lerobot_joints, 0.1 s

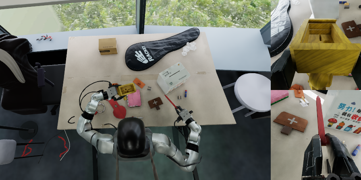R joints 39 -45 -42 -19 36 -1 52, 191 -285 112, 81 44 -39, 55 -79 25, 9. L joints -41 57 -15 -14 -38 29 -49, 312 51 159, 33 -88 -35, -94 -26 -22, 62. Camera 3 -15 1039, 33 -2 -94, -6 -100 0
{"right_j1.pos": 38.7, "right_j2.pos": -44.5, "right_j3.pos": -41.8, "right_j4.pos": -18.8, "right_j5.pos": 35.5, "right_j6.pos": -1.0, "right_j7.pos": 51.8, "right_grip.pos": 11, "left_j1.pos": -41.5, "left_j2.pos": 57.1, "left_j3.pos": -14.6, "left_j4.pos": -13.7, "left_j5.pos": -37.7, "left_j6.pos": 29.2, "left_j7.pos": -49.2, "left_grip.pos": 76}

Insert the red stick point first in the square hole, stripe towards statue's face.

{"right_j1.pos": 36.0, "right_j2.pos": -49.1, "right_j3.pos": -45.4, "right_j4.pos": -14.1, "right_j5.pos": 34.2, "right_j6.pos": -8.1, "right_j7.pos": 58.6, "right_grip.pos": 0, "left_j1.pos": -41.8, "left_j2.pos": 57.2, "left_j3.pos": -14.4, "left_j4.pos": -13.5, "left_j5.pos": -37.5, "left_j6.pos": 29.2, "left_j7.pos": -49.2, "left_grip.pos": 26}
